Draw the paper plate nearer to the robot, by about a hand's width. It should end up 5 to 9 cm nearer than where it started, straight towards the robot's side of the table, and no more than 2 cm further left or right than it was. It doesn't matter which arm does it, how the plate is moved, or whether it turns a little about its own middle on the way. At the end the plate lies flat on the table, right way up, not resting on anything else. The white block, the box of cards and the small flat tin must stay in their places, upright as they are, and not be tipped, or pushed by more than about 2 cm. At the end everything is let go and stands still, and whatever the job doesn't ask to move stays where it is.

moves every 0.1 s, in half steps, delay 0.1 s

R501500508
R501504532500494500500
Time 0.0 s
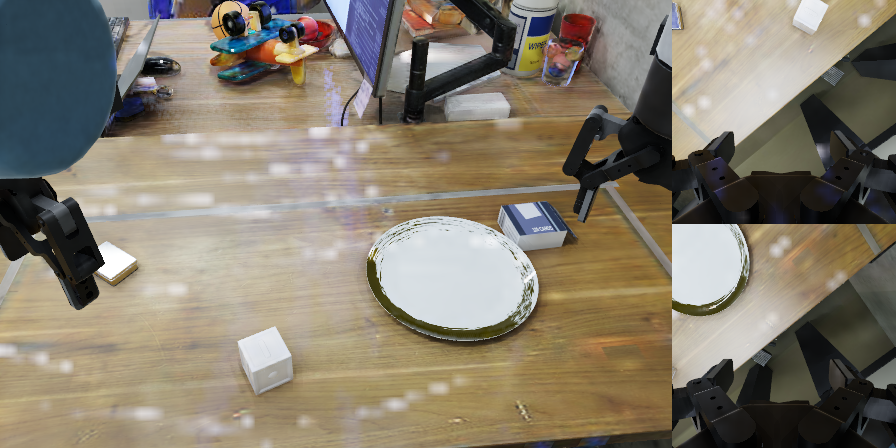C541 R565581342502600499583498444085 L440583330499600499582500443085

R500508566500486500500
R496518602500476500500
R493530632500470502500
R485550657500464502500
R475570674500462502500
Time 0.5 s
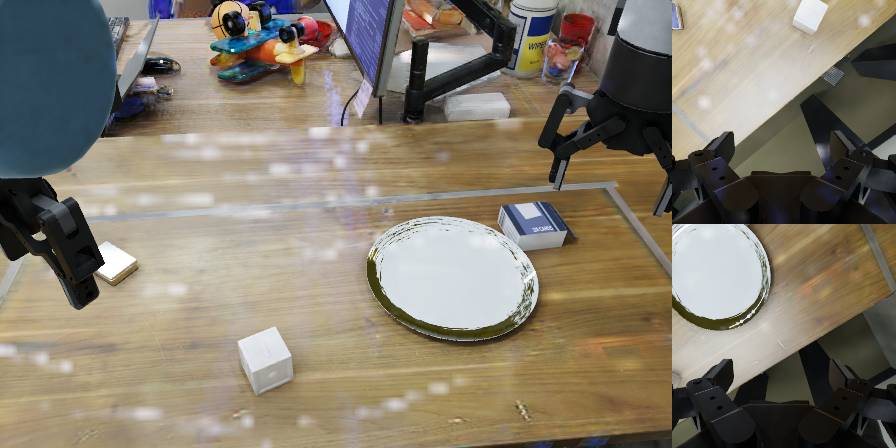C541 R565585362501600499590499456085 L440583330499600499582500443085

R460594683500460500500
R450614682500458500500
R439634673500458502500
R431646658498460502500
R426652638498464502500
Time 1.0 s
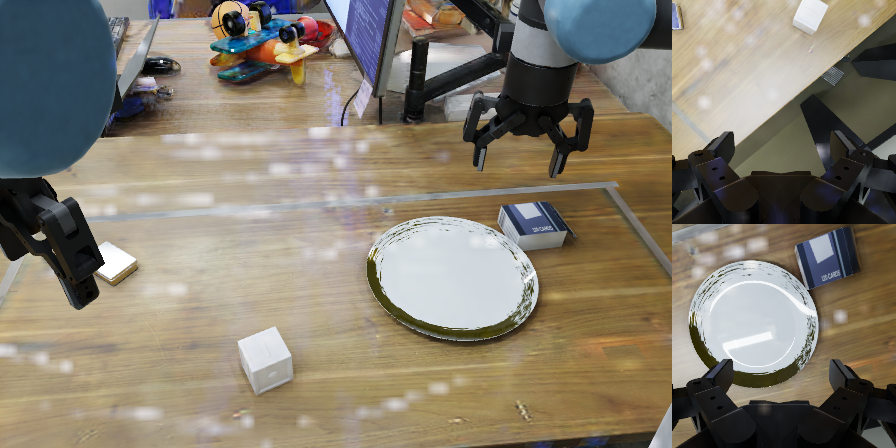C541 R555608402501600500599500486085 L440583330499600499582500443085

R427648614498466500500
R435634586500472500500
R448608559500478500500
R467570533500486500500
R483534512498492500500
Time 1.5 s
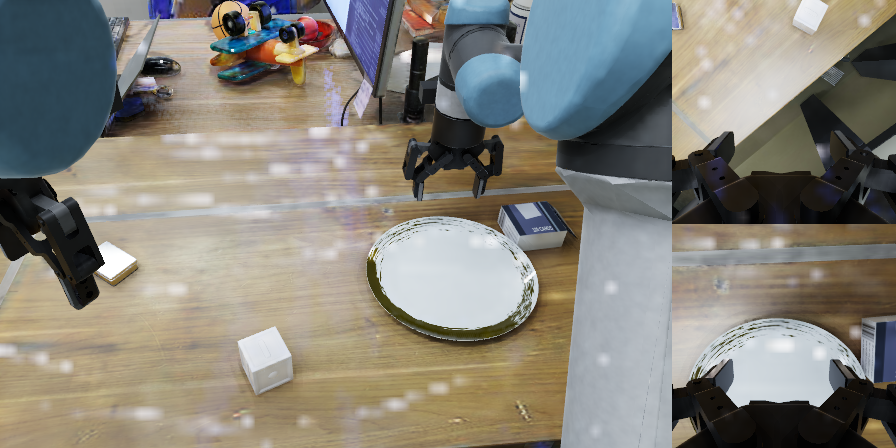C541 R542636424500600501600500508085 L440583330499600499582500443085

R492510501
R496504498
R498504498
R498504498
R498506498
R498506496
R498506496
R498504496
R498504496
R498504496
R498504498
R498504498
R498504498
R498504496
R498504496
R498504498
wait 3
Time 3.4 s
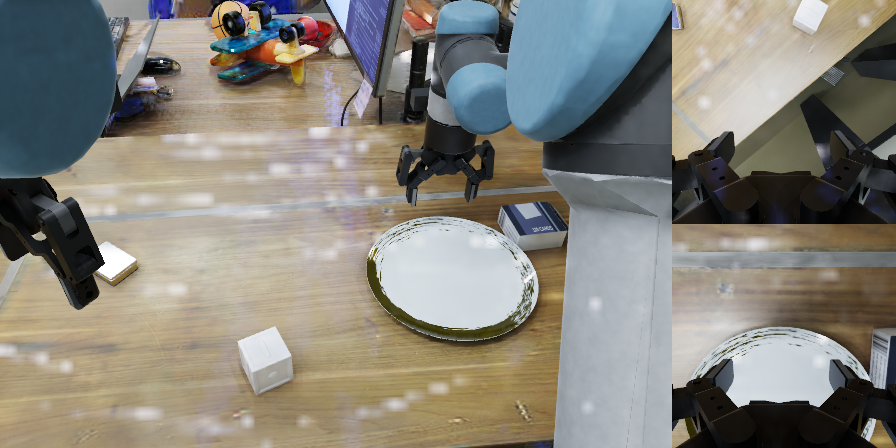C541 R540639425500600500599500511085 L440583330499600499582500443085

R497506508
R496510518
R498514526
R498516526
R498520524
R496520522
R496522520
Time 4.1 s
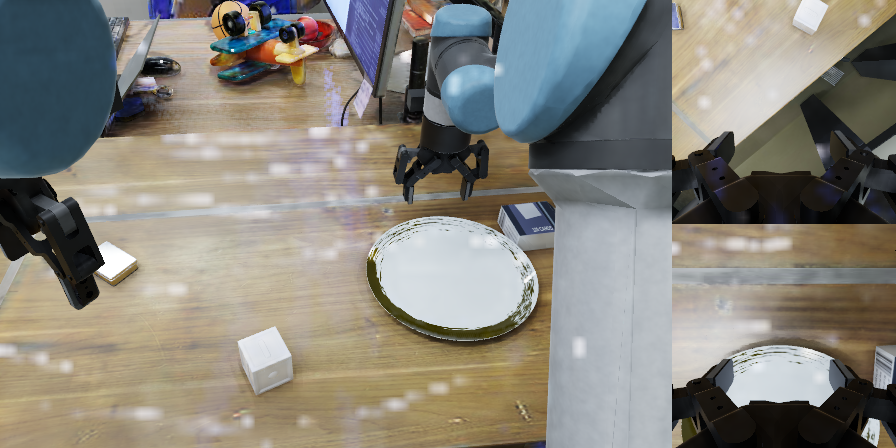C541 R540643431500600500599500511085 L440583330499600499582500443085

R496522520
R498526520
R498526518
R498528516
R497528514
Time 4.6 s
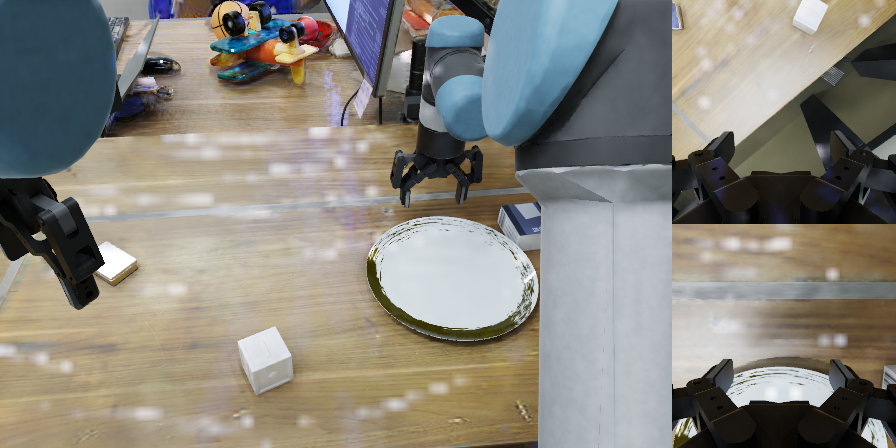C541 R539647434500600500599500511085 L440583330499600499582500443085

R497530510
R497530508
R500526496
R501522486
R502512474
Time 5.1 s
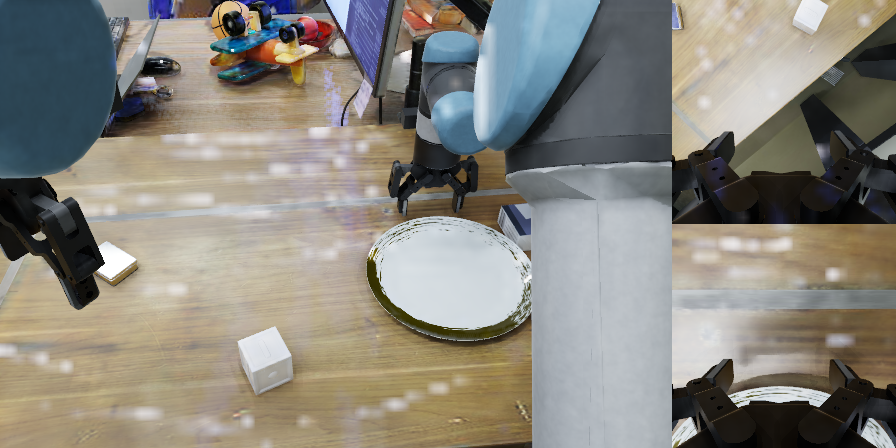C541 R539654435500600500599500511085 L440583330499600499582500443085

R505504472
R505496468
R504494478
R506494478
R506494478
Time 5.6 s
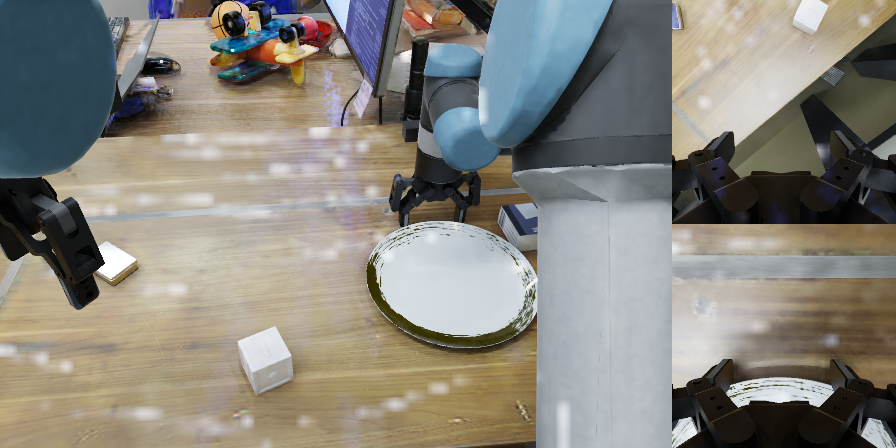C541 R539655429500600499599500511085 L440583330499600499582500443085

R507494473
R506492478
R506494480
R508494483
R508494483
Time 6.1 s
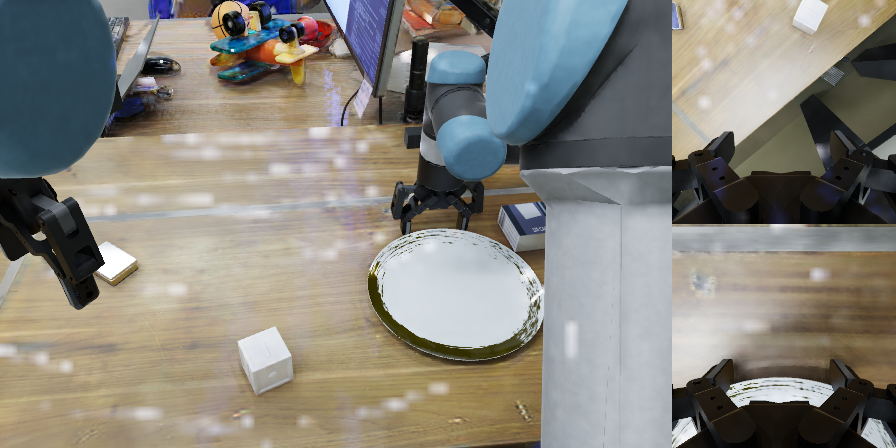C541 R539655424500600499599500511085 L440583330499600499582500443085

R508494485
R505494486
R505494486
R507494491
R507494491
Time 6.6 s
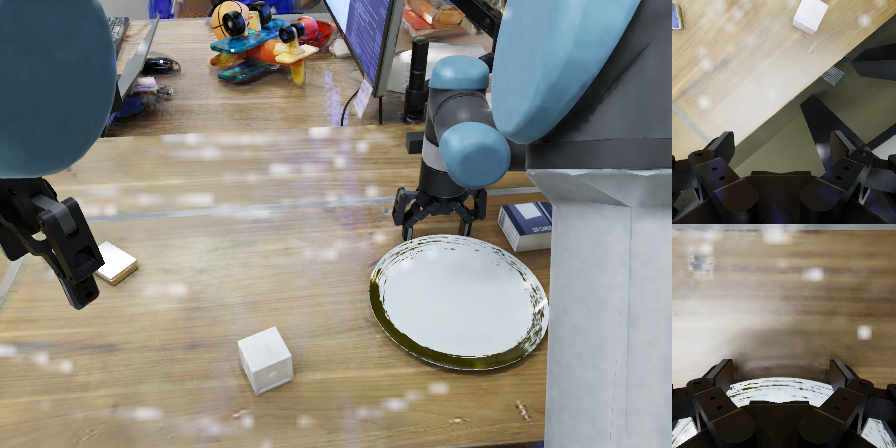C541 R540655420500600499599500511085 L440583330499600499582500443085

R507494493
R505494492
R505494492
R505494494
R507494495
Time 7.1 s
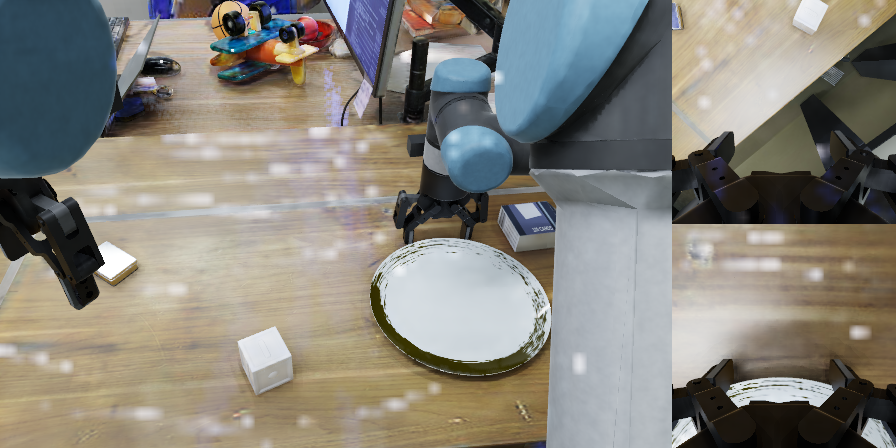C541 R540655419500600499599500511085 L440583330499600499582500443085

R507494495
R507494495
R505494494
R504494496
R505494494
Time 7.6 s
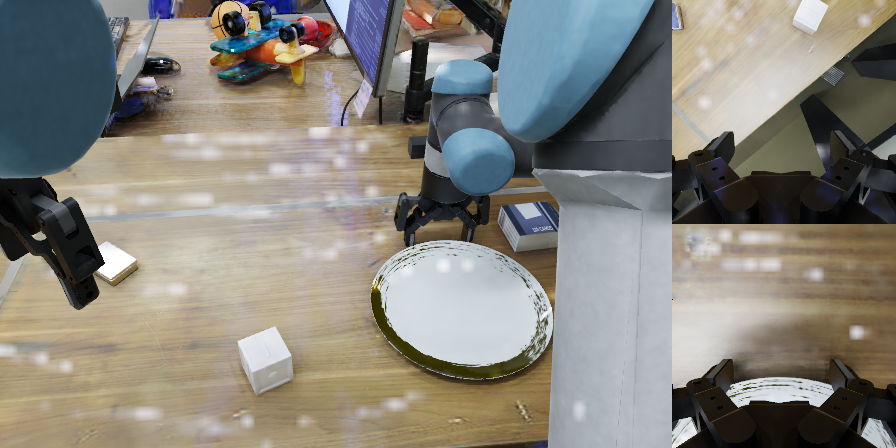C541 R540655417500600499599500511085 L440583330499600499582500443085

R504494496
R505496494
R506496497
R507496495
R506494497
